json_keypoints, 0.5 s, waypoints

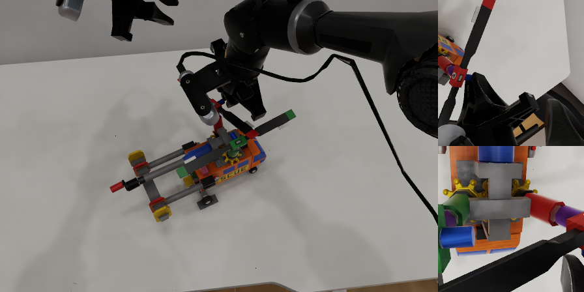R 439 -45 172, 23 8 -97, 89 38 24, 8. L 495 49 326, 26 -52 -81, 82 -32 47, 24. Camera 19 24 718, 51 -6 -86, -11 -99 0
{"right": {"points": [411.6, -55.0, 288.2, 426.3, -50.5, 168.4, 451.4, -39.7, 175.2]}, "left": {"points": [463.8, 111.8, 423.5, 513.4, 42.5, 336.2, 477.5, 56.4, 315.7]}}

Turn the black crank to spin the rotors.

{"right": {"points": [406.6, -63.4, 317.8, 421.9, -58.4, 198.1, 445.9, -48.0, 204.6]}, "left": {"points": [463.7, 111.8, 423.4, 513.0, 42.7, 335.9, 477.6, 56.3, 315.7]}}
